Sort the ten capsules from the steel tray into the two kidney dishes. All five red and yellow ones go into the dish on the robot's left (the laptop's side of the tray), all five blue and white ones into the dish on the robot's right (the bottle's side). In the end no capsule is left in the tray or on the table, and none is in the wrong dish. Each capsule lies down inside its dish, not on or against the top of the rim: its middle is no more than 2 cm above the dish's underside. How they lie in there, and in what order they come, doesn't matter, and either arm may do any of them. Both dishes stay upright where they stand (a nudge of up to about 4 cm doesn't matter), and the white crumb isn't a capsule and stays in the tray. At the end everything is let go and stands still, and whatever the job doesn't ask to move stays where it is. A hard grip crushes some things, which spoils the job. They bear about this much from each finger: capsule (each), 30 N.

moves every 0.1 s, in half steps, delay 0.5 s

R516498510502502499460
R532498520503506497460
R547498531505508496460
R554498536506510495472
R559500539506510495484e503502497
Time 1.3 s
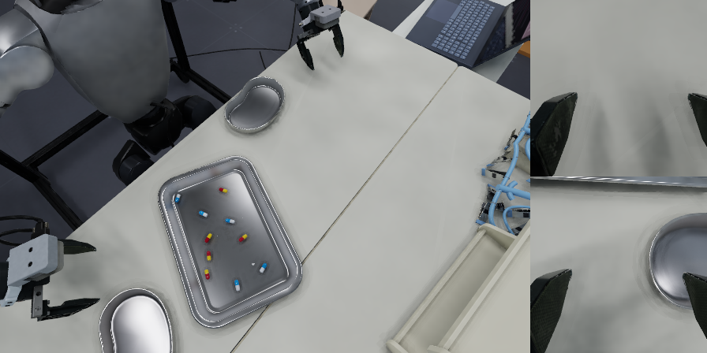C563 R433622266564574520535495406082e384588301 L538627397540565436413504450082e477596425

R564500543507512496495e509504495
R567502546507512496500
R570502546506512495500
R567508548509512495500
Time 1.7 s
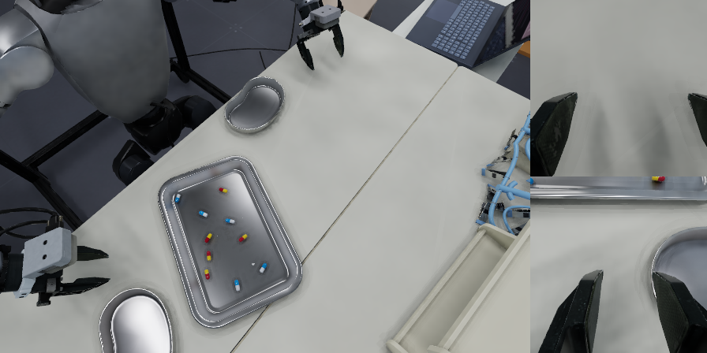C563 R438621269566573518531495405031e383589301 L538627397540565436413504450082e477596425

R567510548507512496500
R565512547507512496500
R565512547506512498500
R540510532504508499500
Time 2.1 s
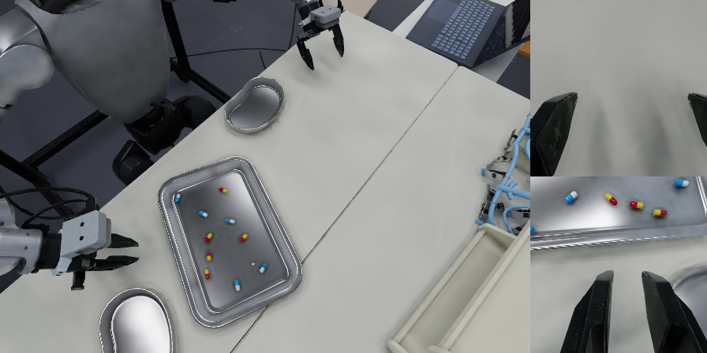C563 R448621275569571515525497403021e385590301 L538627397540565436413504450082e477596425

R534510529503506500500
R536510527502506499500
R543508532502504496500
R525506521
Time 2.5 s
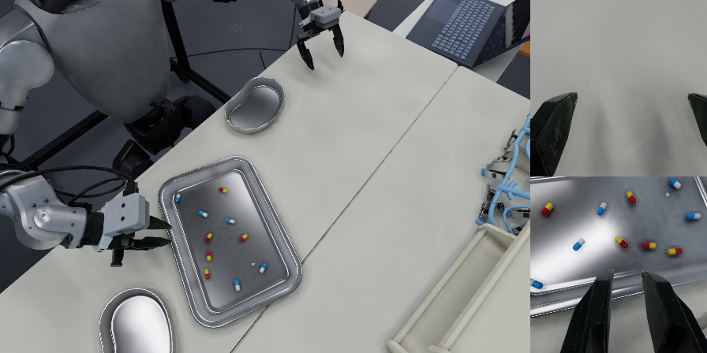C563 R462622283573567512517500401021e392596300 L538627397540565436413504450082e477596425

R521504516499502498500
R524502516500502497500
R527502519
R520504515499502498500
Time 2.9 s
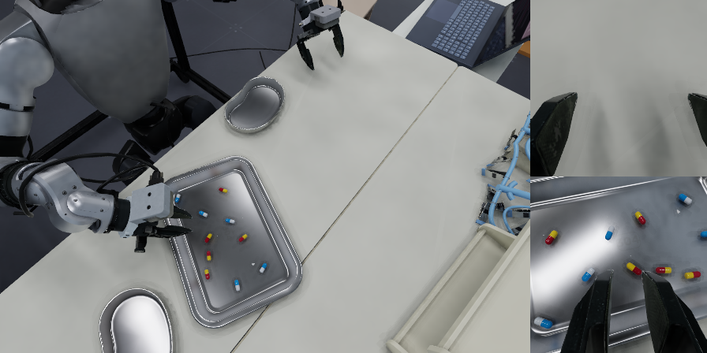C563 R469624288575566510512502401021e398601300 L538627397540565436413504450082e477596425

R517504511
R517502511499502498500
R519500513
R517500514500502497500
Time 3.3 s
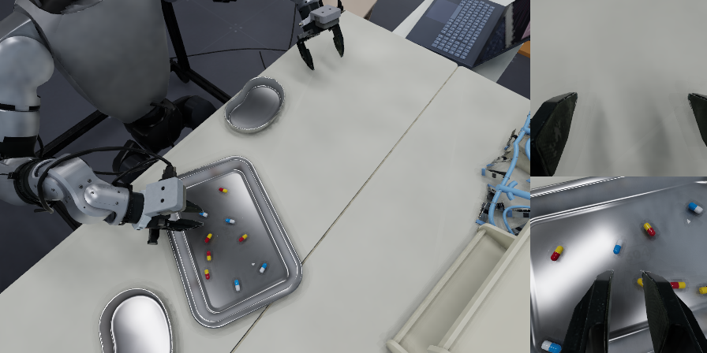C563 R473625291576565510510504401021e401603301 L538627397540565436413504450082e477596425

R513500510
R508498506
R505496503
R507496505
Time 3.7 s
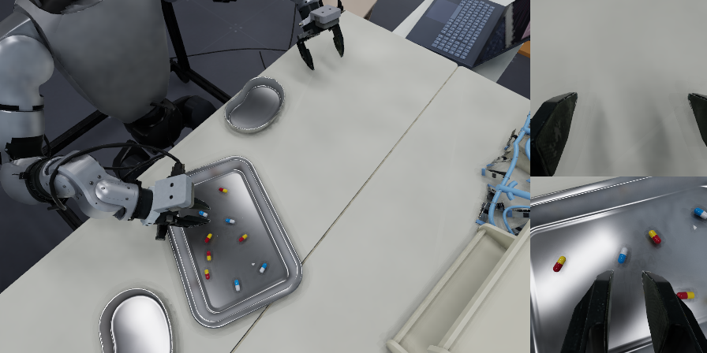C563 R476626293576564509508504400021e404605302 L538627397540565436413504450082e477596425

R507496505
R507496505
R504498505
R503498503
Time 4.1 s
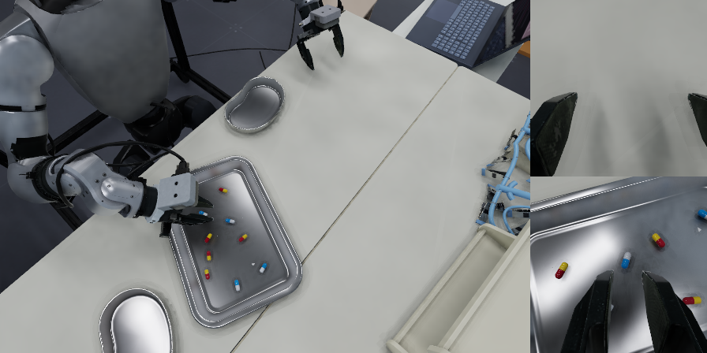C563 R477626293576564508506505400021e405606303 L538627397540565436413504450082e477596425

hold
hold
hold
hold
R514526498498504501500
